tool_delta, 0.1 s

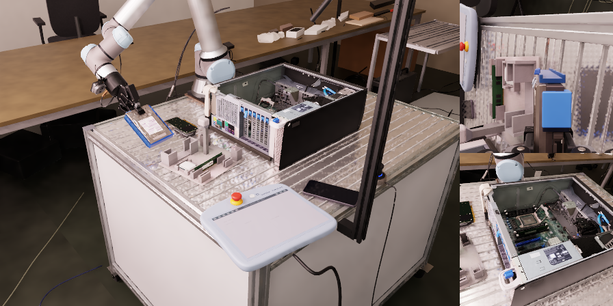R -326 634 1378, 64 56 -53, -44 83 36, 25. Camera 746, 0 50 87, 100 0 0

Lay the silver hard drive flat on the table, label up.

R498533517507500500479
